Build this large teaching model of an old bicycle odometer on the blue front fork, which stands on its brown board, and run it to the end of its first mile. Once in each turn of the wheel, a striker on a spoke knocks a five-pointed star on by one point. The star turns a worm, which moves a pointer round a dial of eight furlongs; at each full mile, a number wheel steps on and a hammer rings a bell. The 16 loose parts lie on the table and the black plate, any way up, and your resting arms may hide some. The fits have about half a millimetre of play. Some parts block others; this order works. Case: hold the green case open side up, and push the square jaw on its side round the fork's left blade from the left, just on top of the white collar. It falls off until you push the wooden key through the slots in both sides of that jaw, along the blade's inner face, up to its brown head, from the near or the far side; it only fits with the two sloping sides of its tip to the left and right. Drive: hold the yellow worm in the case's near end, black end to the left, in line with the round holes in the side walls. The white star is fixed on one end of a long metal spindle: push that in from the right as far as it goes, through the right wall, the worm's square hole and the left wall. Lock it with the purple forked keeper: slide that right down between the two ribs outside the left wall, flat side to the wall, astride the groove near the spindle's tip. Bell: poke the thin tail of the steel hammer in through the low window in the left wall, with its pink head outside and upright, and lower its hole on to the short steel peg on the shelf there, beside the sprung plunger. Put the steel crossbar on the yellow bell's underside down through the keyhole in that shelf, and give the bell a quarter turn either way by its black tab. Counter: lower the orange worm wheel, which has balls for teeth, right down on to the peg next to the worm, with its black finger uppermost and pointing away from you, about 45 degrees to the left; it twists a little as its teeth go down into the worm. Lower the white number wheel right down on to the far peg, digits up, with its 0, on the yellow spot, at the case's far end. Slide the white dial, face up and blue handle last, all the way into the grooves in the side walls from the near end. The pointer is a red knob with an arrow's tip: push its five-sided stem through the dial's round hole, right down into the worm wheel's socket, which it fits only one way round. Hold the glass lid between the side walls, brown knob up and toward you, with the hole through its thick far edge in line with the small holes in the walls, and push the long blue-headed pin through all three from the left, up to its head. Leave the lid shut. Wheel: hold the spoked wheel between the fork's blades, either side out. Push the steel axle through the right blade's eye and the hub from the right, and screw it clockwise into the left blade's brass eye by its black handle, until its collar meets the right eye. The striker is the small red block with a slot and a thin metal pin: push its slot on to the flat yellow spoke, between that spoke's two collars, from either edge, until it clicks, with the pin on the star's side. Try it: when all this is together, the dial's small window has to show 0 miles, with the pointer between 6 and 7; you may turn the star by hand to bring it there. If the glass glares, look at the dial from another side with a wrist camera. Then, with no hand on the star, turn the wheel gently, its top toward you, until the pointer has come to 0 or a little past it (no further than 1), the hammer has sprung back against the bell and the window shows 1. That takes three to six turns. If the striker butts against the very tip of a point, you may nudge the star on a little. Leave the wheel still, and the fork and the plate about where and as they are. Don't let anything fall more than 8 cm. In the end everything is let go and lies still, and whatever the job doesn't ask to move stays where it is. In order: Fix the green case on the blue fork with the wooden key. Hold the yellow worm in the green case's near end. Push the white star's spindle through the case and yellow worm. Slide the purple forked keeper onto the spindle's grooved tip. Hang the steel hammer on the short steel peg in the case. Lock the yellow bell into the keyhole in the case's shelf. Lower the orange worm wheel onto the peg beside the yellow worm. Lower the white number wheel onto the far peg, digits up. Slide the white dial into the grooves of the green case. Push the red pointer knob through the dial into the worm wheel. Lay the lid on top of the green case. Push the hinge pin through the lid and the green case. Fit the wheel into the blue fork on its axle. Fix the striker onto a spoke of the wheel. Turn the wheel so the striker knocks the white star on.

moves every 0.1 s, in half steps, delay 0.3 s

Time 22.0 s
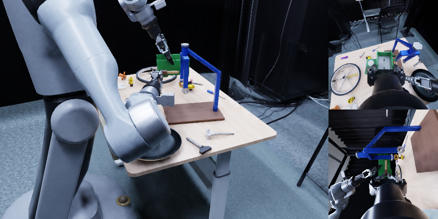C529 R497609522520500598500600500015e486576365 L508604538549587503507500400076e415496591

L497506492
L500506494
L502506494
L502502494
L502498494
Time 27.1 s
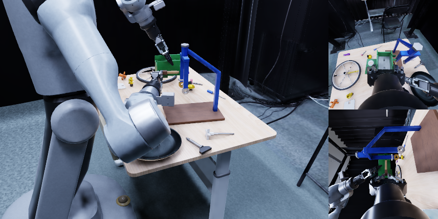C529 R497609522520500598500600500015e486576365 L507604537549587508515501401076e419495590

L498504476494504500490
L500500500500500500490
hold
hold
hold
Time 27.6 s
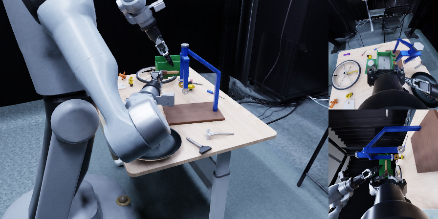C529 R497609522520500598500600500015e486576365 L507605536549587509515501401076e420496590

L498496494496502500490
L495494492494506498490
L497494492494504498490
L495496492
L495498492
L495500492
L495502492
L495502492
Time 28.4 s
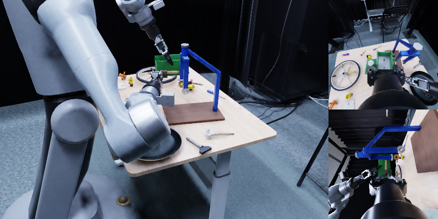C529 R497609522520500598500600500015e486576365 L507604536549587506514499401076e417496591

L497504492
L497504492
L499504492
L499504492
L501502492
L501500492
L499500492
L497500492
L497500492
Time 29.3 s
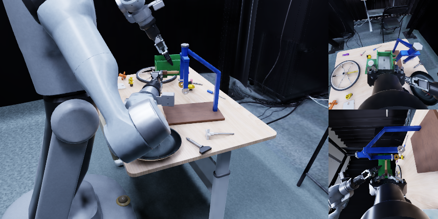C529 R497609522520500598500600500015e486576365 L507604536549587506514499401076e417496591

L497500492
L497500492
L499500492
L499500492
L499500492
L499500492
L500500494
L499500488
L501500482
L501500478
L502504476
L500506476
L500500500500500500490
L500500500
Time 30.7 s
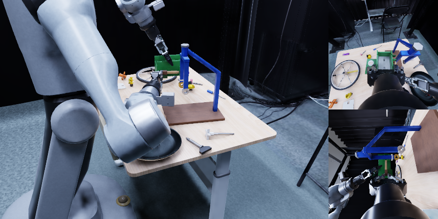C529 R497609522520500598500600500015e486576365 L507605536549587507515500401076e419496590

hold
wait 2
L502498496
L504496494498502500490
L504494494
L502492494
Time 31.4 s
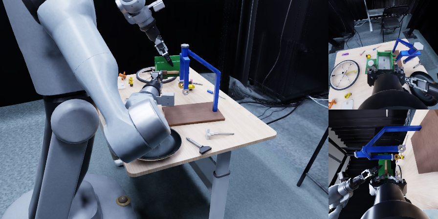C529 R497609522520500598500600500015e486576365 L507605535549587507515500401076e420496590

L499494492
L497494492
L497498492
L497500492
L500504494
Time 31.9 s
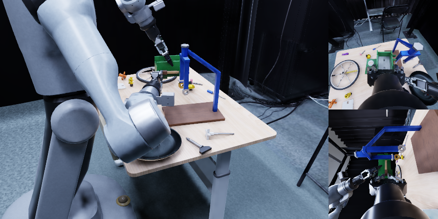C529 R497609522520500598500600500015e486576365 L507604535549587506514499401076e420496590

L502506494
L502504494
L504502494
L506500494
L506498494
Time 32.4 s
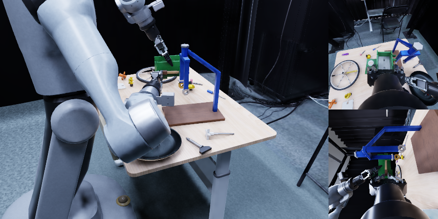C529 R497609522520500598500600500015e486576365 L507605535549587507514499401076e419496590

L502496494
L500498494
L500498494
L500498494
L502498494
L502498494
L500498494
L500498494
L502498494
L502498494
L501502490
L501504486
L501504486
L501502486
L501502486
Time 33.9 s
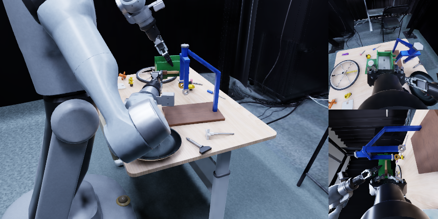C529 R497609522520500598500600500015e486576365 L507605535549587507515500401076e420496590

L501502488
L501500488
L501500488
L501500490
L501500490
L501500488
L500498494
L500496500
hold
L500498504
L501496508502498500490
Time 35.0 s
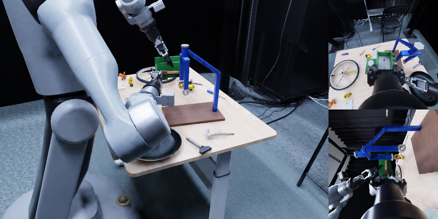C529 R497609522520500598500600500015e486576365 L507605534549587507514499401076e421496590

L501496508
L503498508
L503498508
L503498508
L503498508
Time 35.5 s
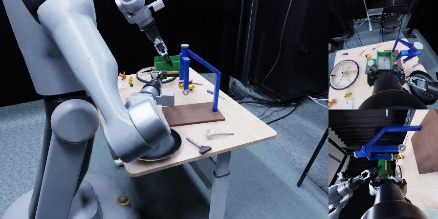C529 R497609522520500598500600500015e486576364 L506605534549587506514499401076e420496590

L503498508
L503498508
L502500506
L502500504
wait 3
R497500490500496500490 L496500504498506500490
R495502480500492500490 L492500505498512500490
R498504472498490500490 L492500505498508500490
R498504472498490500490 L496500500
R500500476500492498490
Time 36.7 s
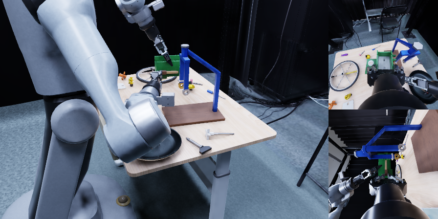C529 R496609521517499598500600501015e486575364 L506604535549587505511499401076e418496591

R499502480500494498490
R499504484500494498490
R499502490
R501502492500498500490
R497502488500496500490
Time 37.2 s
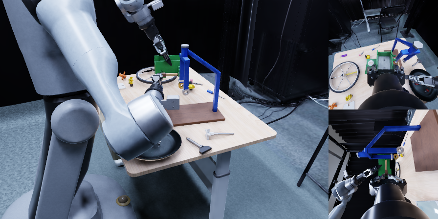C529 R496609515510499600500600500015e487570359 L506604536550587503509498400076e415496591

R499502486498496500490
R501502488498496500490
R499500490500496500490
R500500494
R502502498
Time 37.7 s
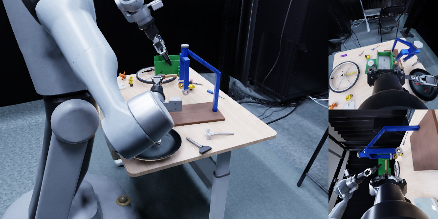C529 R495610513506500600500600500015e487568358 L506604535549587503509498400076e415496591

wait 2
L500500498
L500500496
L500500496
L500500496
L500500496
L500500496
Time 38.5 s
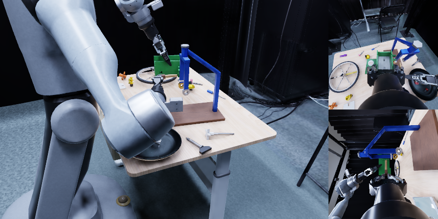C529 R495609512505500600500600500015e487567357 L506604535549587503509498400076e415496591

L502502496
L502502494
L500502496
L500500500
hold
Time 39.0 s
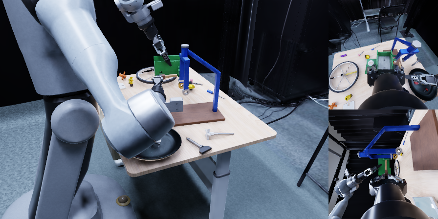C529 R495609512505500600500600500015e487567357 L506604534549587503509498400076e416496591

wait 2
L498500498
hold
L496500498
L496500498
L496500498
L496500498502500502490
L496500498
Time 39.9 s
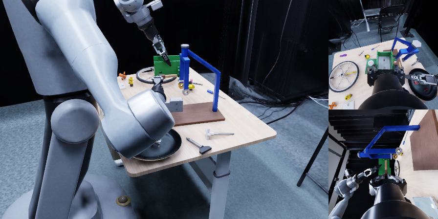C529 R495609512505500600500600500015e487567357 L505604534549587503509498400076e415496591

L496500498
L494502498
L496502498
L496502498
L496502498
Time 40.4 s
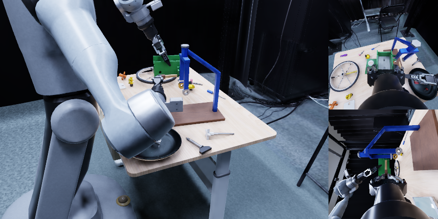C529 R495609512505500600500600500015e487567357 L505604534549587504509499400076e416496591

L496502498
L496502498
L500500500
hold
L502500500
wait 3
L502502498
L502502496
L500502496500498498490
L500502494498496498490
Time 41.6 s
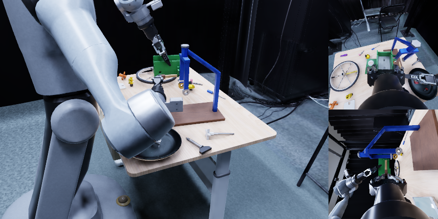C529 R495609512505500600500600500015e487567357 L505604534549587504509499400076e416496591

L499500492500494500490
L499500490500492500490
L499500490500494498490
L499500490500494498490
L501498488500494500490
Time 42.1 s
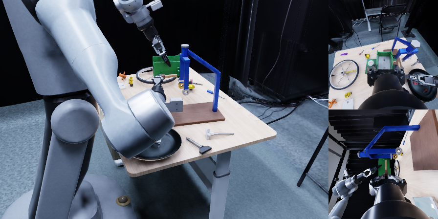C529 R495609512505500600500600500015e487567357 L505604533549587505512499401076e419496590

L501498488500494500490
L503500486
L503500486500496498490
L501498492
L504498494
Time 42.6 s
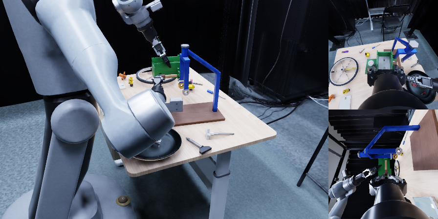C529 R495609512505500600500600500015e487567357 L504605530548587508518499402076e423495589

L503500492
L503500492
L503500492
L504502494
L504504498
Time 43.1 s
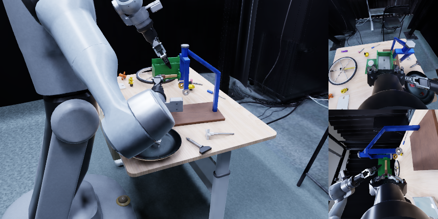C529 R495609512505500600500600500015e487567357 L504605528549587508519499402076e427495588

L504504498
L500500500
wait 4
R504502502500502498490
R508502503500504498490
R508500505502506498490
R508498505
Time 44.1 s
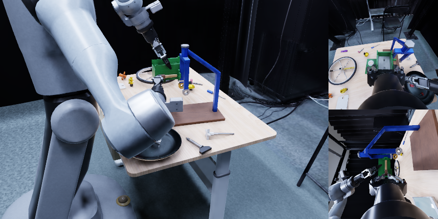C529 R495610512505500600501600500015e487567357 L504605527549587509519499402076e428495588

R508498505
R512498503
R510496503
R514496503
R518496505
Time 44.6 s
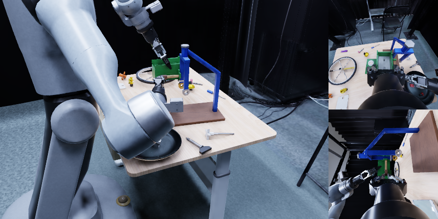C529 R497610513508500600502600500015e487568358 L505605527549587509519499402076e428495588

R522496505
R500500500500500500490
hold
hold
hold
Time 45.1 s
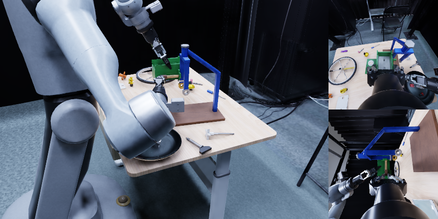C529 R497611513506500600501600500015e487569359 L505605527549587509519499402076e428495588

R504496502
R506492502500504498490
R506492500
R506492500
R506494498
R506494498
R506496498
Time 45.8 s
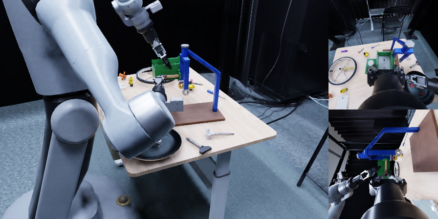C529 R497610513507500600501600500015e487568358 L505605527549587509519499402076e428495588

R506496498
R506498500
R506500502
R506500502
R506500504
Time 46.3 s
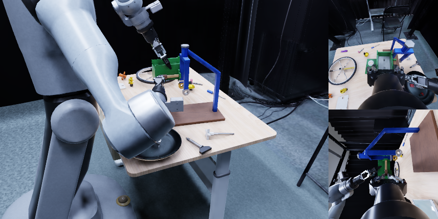C529 R497610513507500600501600500015e487568358 L505605527549587509519499402076e428495588

R504498504
R504496504
R506496502
R506496500
R506496500
R506496500
R506496500
R506496500
R506498502
R504498502
R504498502
R504498502
R510498501
R514498503
R500500500
R500500500500500500490
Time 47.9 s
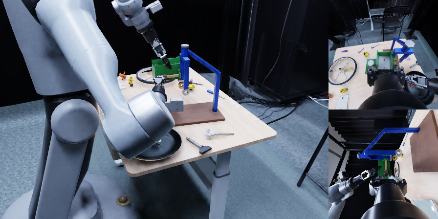C529 R497610513507500600501600500015e487568358 L505605527549587509519499402076e428495588

R500500500
R498500500
hold
R500500504
R500498506500502498490
R500496504
R502494502
R502494500
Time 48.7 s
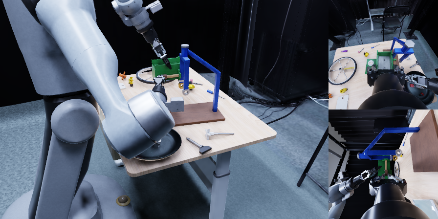C529 R497610513507500600501600500015e487568358 L505605527549587509519499402076e428495588

R502496498
R496500496
R496502496
R496504498
R494506502
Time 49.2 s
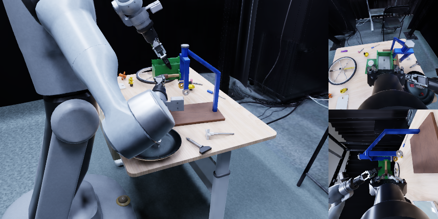C529 R498609513509500600502600500015e487568358 L505605527549587509519499402076e428495588

R494506504
R494506504
R492502505
R492500505
R492502503
